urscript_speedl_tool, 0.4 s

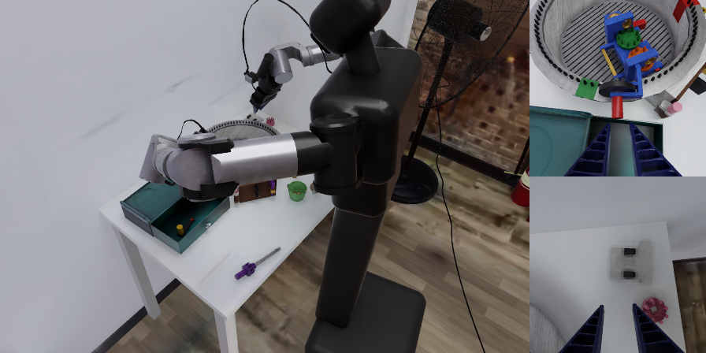R -23 949 1377, -34 87 35, 69 -2 73, 31. L -182 893 941, 33 71 62, 88 0 -48, 23. Camera 1044, 0 70 72, 100 -1 0

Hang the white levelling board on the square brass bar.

speedl(in_tool([-0.005, 0.027, 0.060, -0.02, 0.03, 0.08]), a=5) # right
rq_move(177) # right
speedl(in_tool([0.000, 0.000, 0.000, 0.00, 0.00, 0.00]), a=5) # left
rq_move(202) # left
